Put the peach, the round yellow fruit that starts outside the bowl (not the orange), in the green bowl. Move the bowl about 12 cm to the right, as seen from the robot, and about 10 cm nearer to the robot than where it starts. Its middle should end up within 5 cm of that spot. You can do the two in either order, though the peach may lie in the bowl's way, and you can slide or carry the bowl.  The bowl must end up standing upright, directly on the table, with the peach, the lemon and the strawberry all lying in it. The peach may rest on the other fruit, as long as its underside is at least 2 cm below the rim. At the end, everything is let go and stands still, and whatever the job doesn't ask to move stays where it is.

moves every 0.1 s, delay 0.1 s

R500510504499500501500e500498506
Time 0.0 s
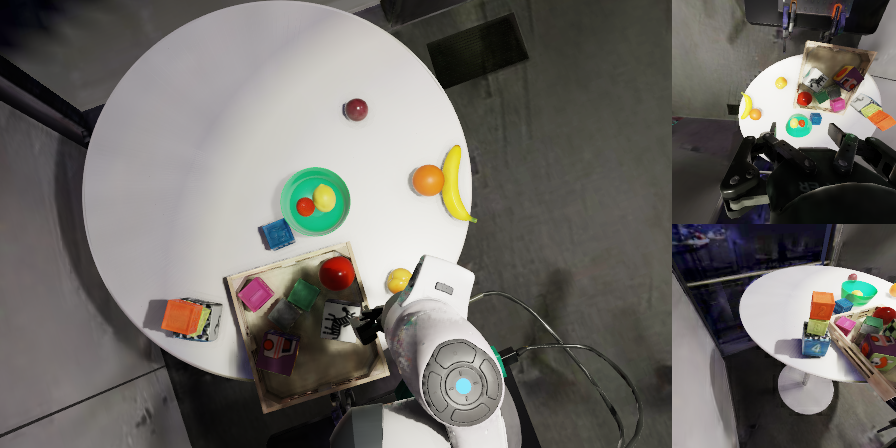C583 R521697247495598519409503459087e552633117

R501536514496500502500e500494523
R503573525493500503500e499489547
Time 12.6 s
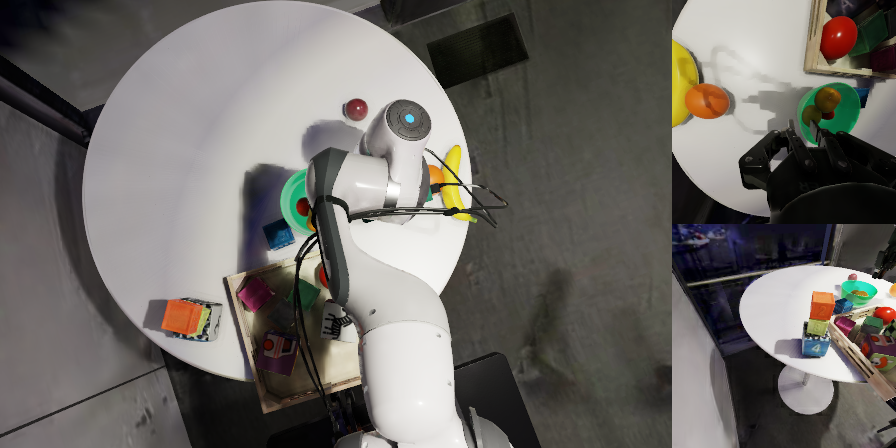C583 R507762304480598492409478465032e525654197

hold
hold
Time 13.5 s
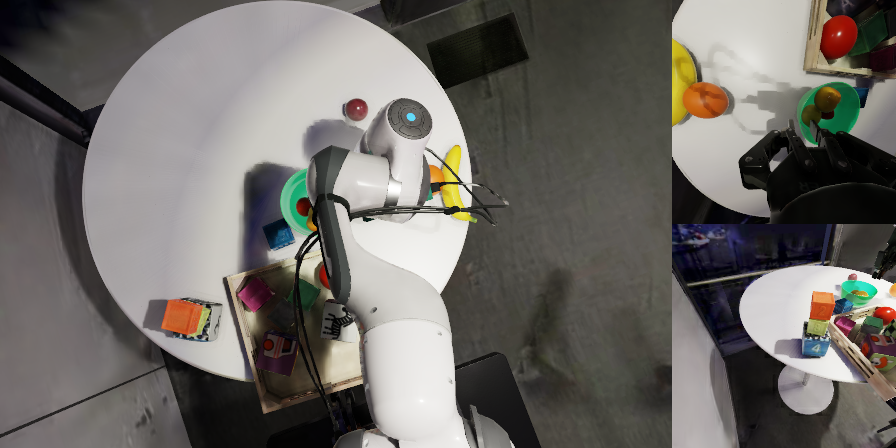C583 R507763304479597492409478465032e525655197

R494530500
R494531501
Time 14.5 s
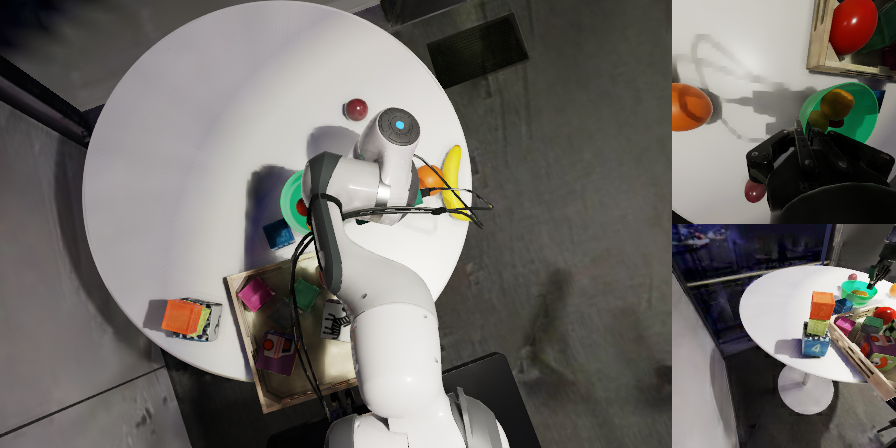C583 R504774303479597489409477465006e523659201

R501503502503500499500
R501496501
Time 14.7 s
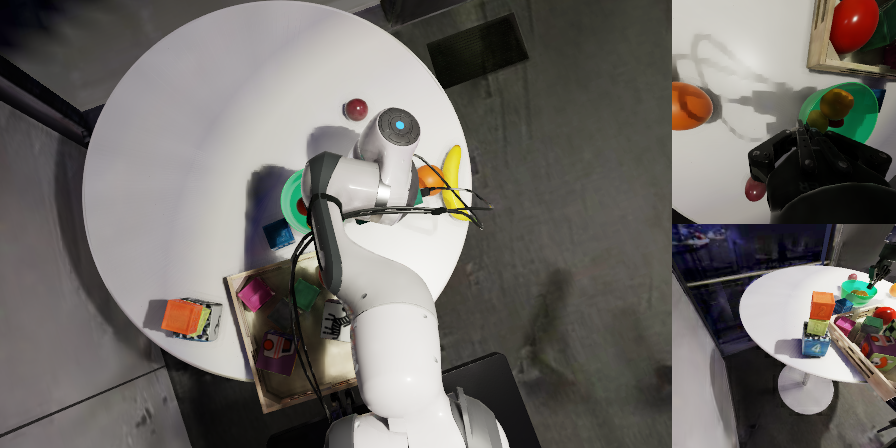C583 R504774303479597490409477465003e523659201

R502490499
R515484499
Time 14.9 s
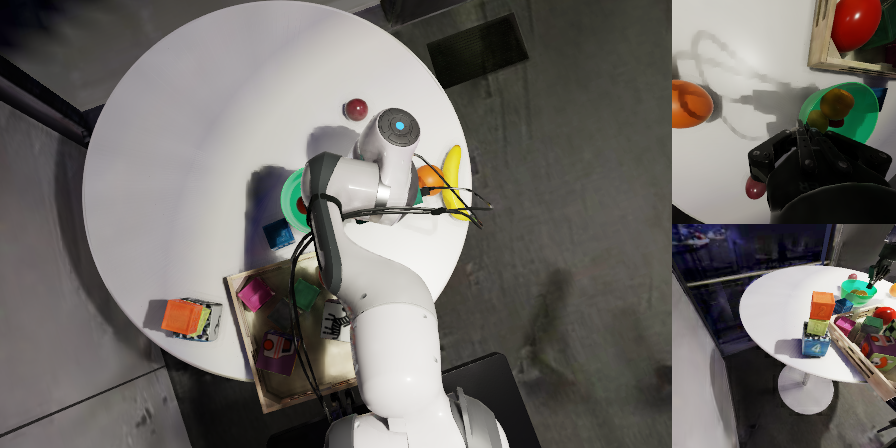C583 R504774304479597491409477465003e523659201

R528479498
R543480497
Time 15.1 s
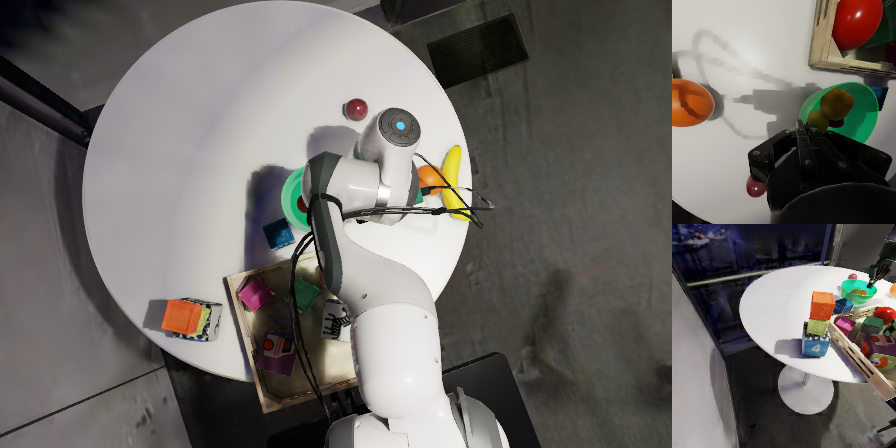C583 R505773304479597492409478465003e523659201

R552483494
R546487490
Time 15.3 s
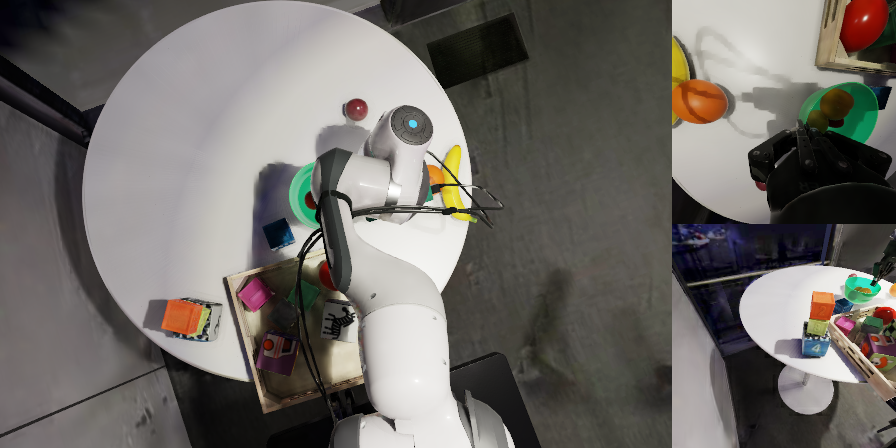C583 R511771306479598494409478465003e525658200

R543490482
R541491476
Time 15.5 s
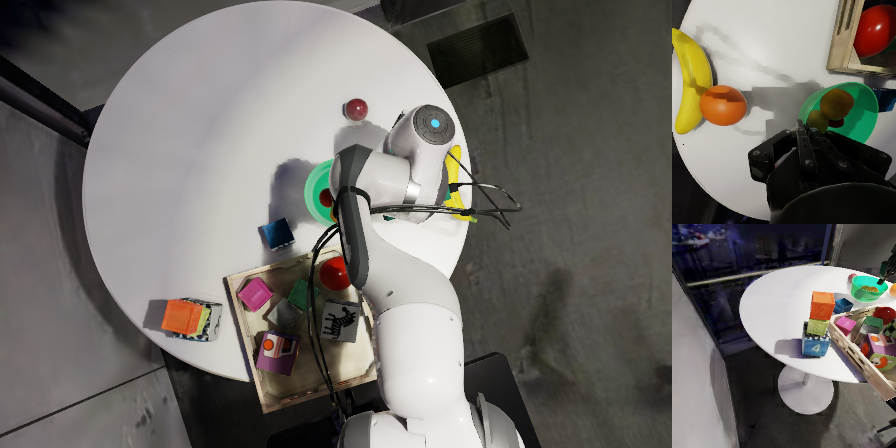C583 R519771306479598494409479465003e528658200

R534490475
R534489468
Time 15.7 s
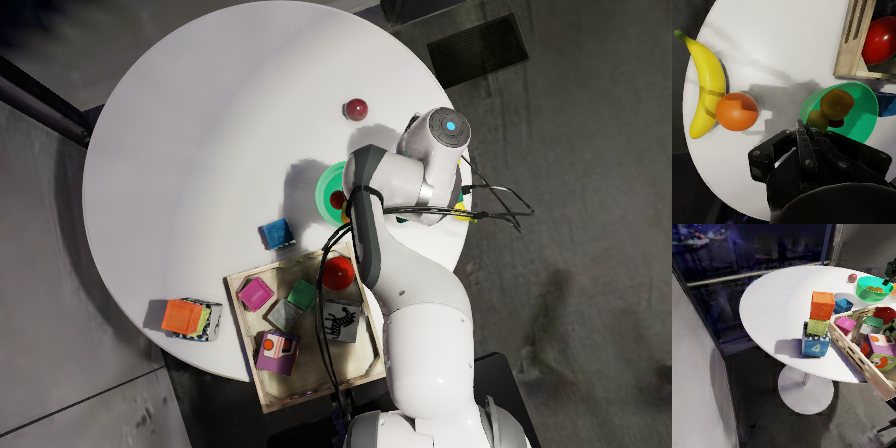C583 R525771305479598494409479465003e529657200

R534489463
R530489464
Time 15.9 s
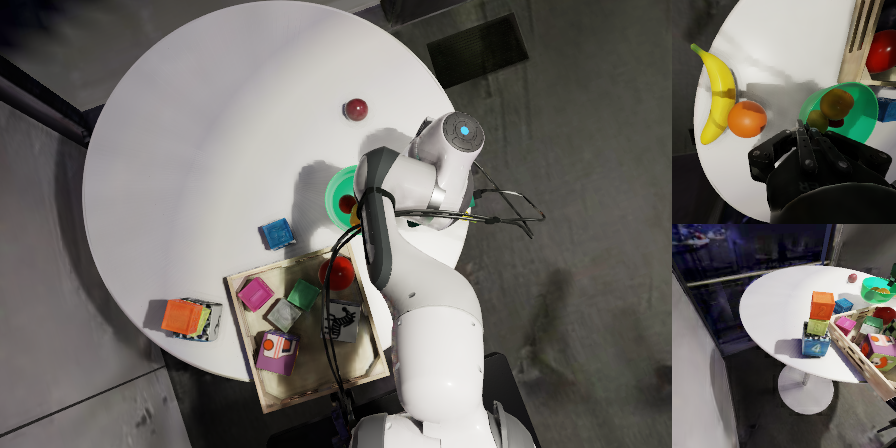C583 R529771302479598493409478466003e531655199

R531493462
R531498461
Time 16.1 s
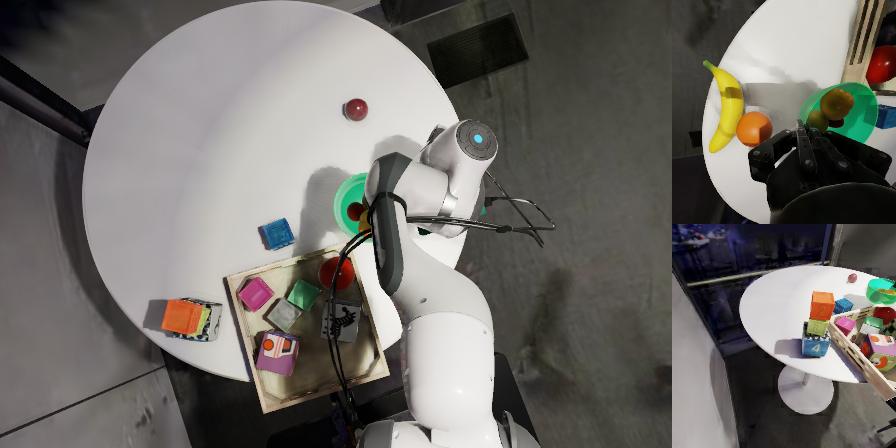C583 R534771298479597492409477466003e532653197

R524504467
R517509473
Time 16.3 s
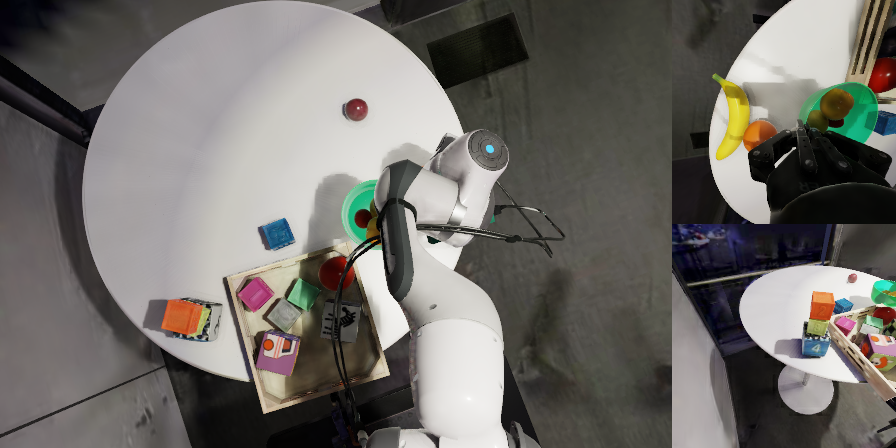C583 R538772294479597492409477466003e533651195

R509506482
R504502488
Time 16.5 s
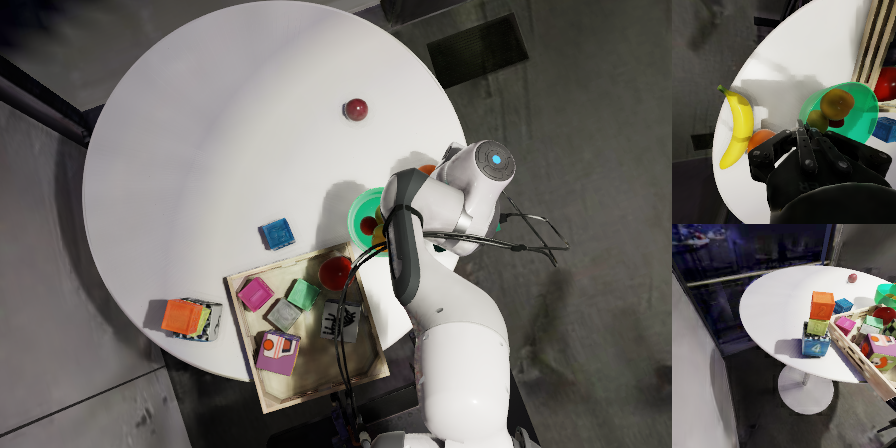C583 R541774291479597492409478466003e534650194

R503503489
R503503490
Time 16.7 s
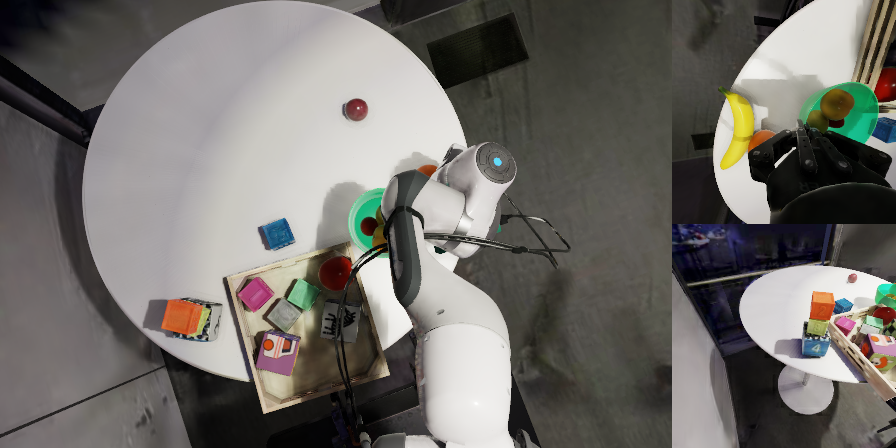C583 R541774291479597492409478466003e534650194

R503503490500499499529
R503504490499499499529
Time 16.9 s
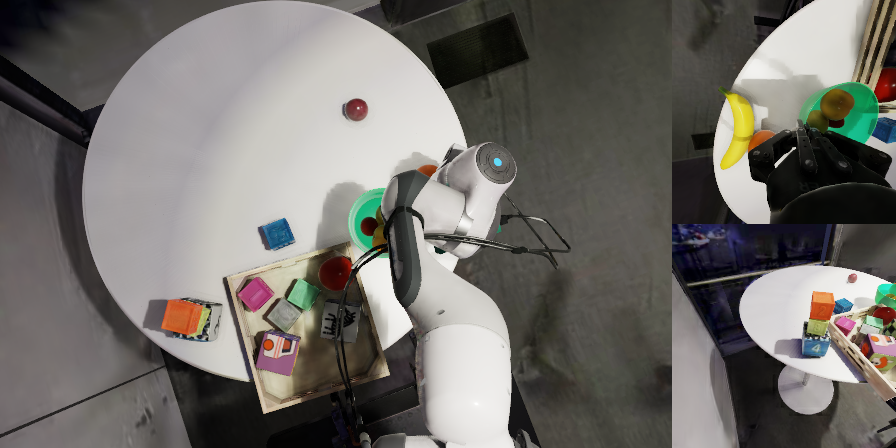C583 R541774291479597493409478466004e534650194

R503502490499499499527
R502498493500499499517
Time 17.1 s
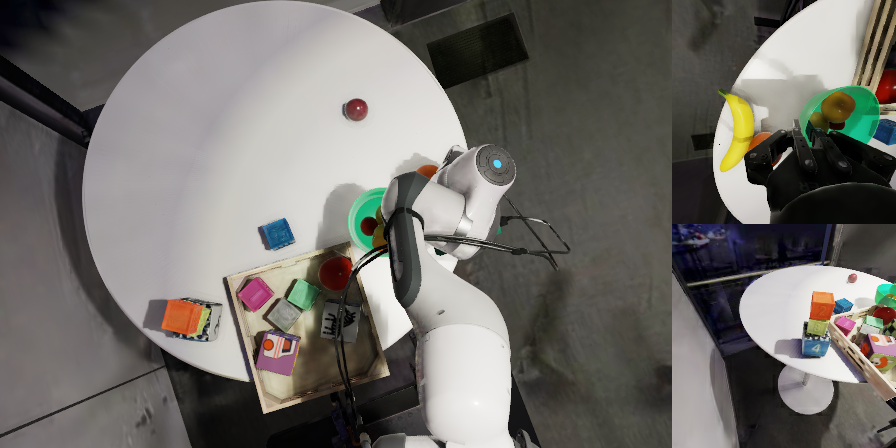C583 R541775290479597492409478466020e534650194

R503488497500500499507
R504479499
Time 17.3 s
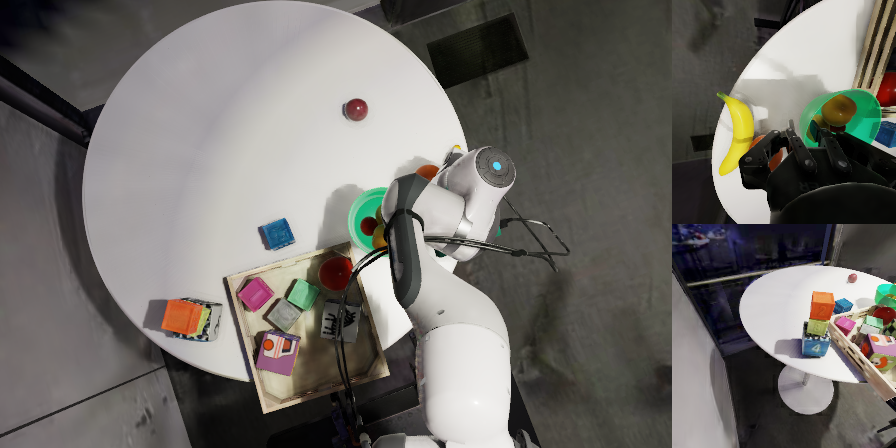C583 R541776289479597492409478465033e534650194

R508462500500500500511
R511448500500500499511
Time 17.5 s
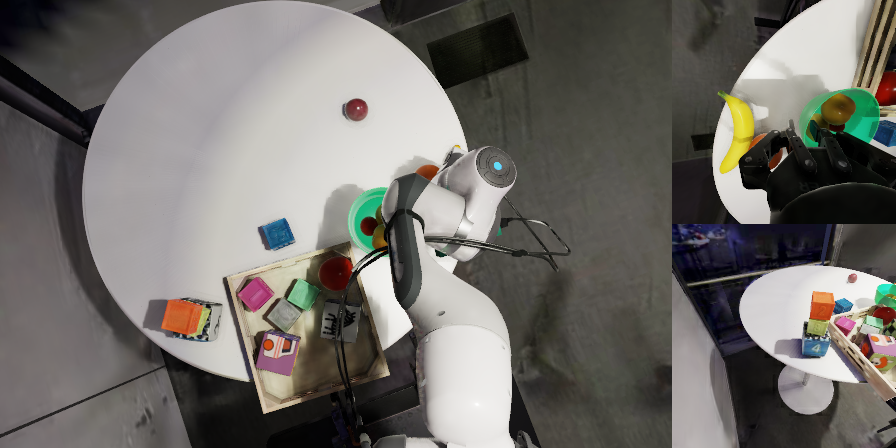C583 R541774290479598492409478465032e535649193

R514438500499500500540
R514433499498501500534
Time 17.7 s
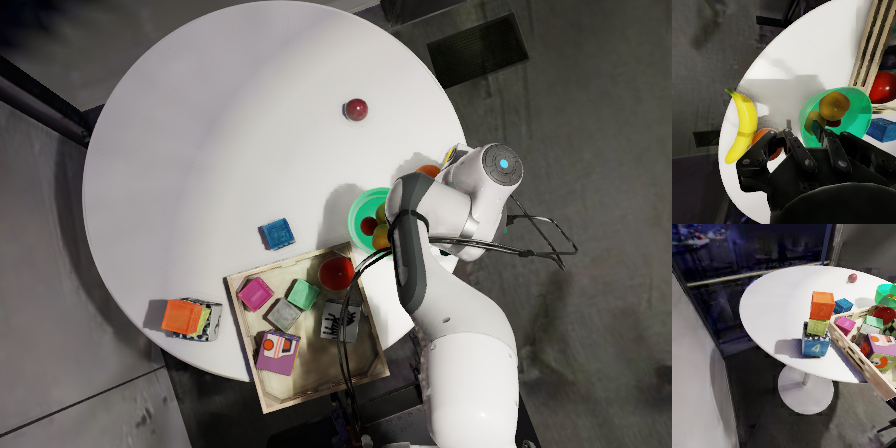C583 R543768291479598494409478464042e535647191

R512443498497501499540
R510455497497501499537
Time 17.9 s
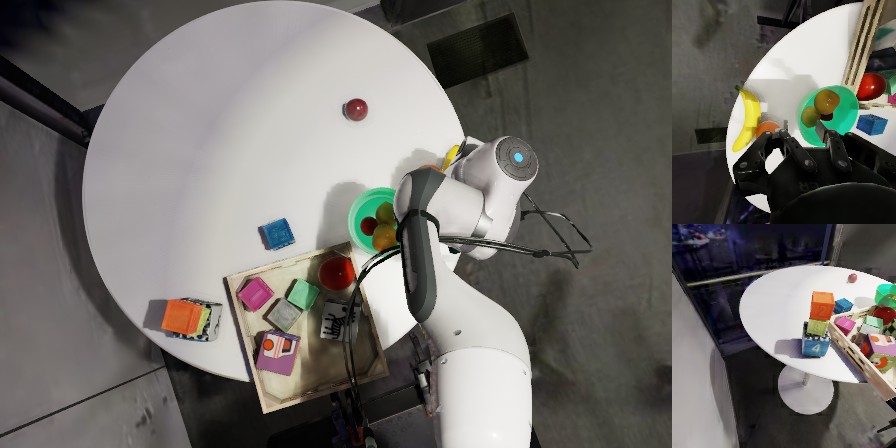C583 R544759291479598494410478463056e537645188

R507473496497501499527
R505485496496502498518
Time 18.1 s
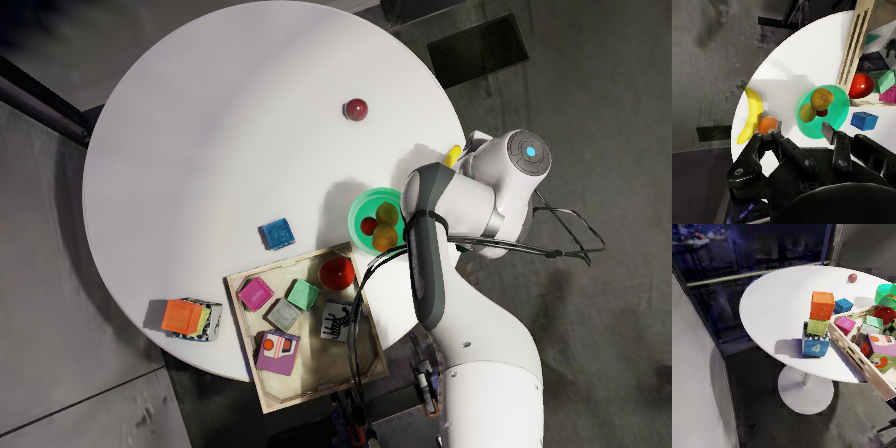C583 R545753292478597495410478463075e538643186

R505492495496502498508
R504493495496502498500
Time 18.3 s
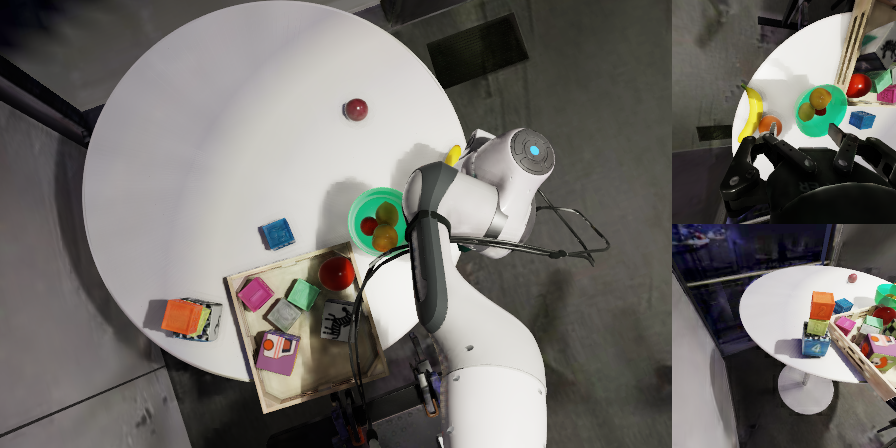C583 R546752292478597495410478463088e538643185

R504493496496502498500
R504493496496502498500
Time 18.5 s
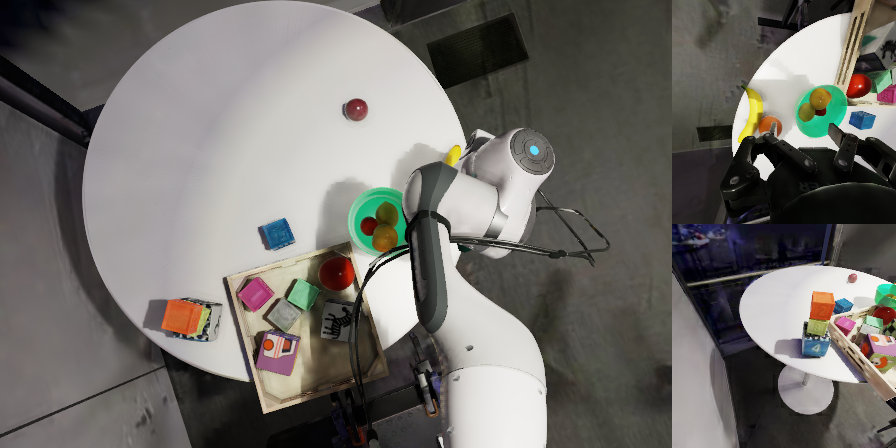C583 R546752291479598494410478463087e538643185

R503493498497501499500
R502495499
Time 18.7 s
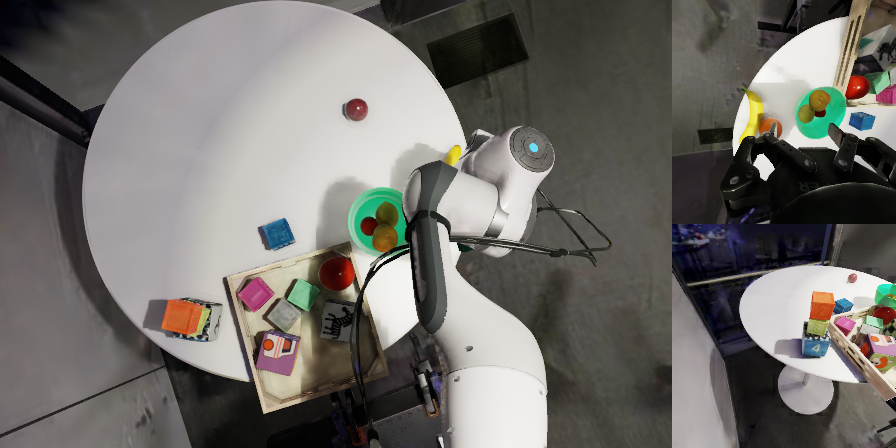C583 R546751291479598493409478465087e538643185

R502498500
hold
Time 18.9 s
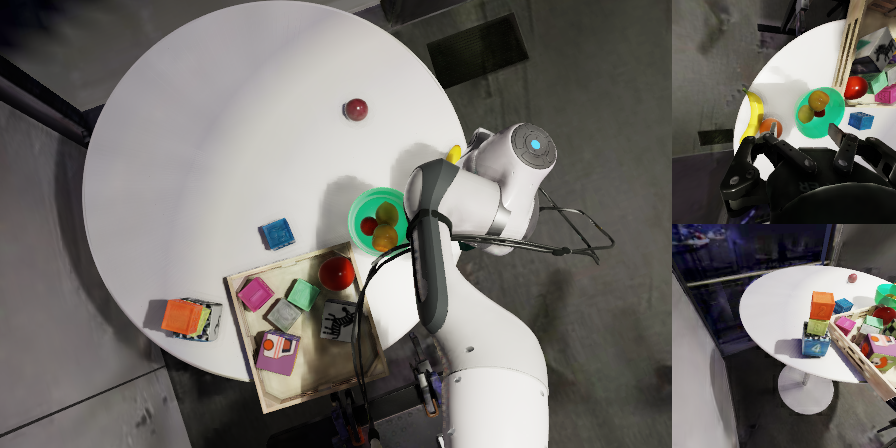C583 R546750290479598492409478465087e538643185

hold
hold
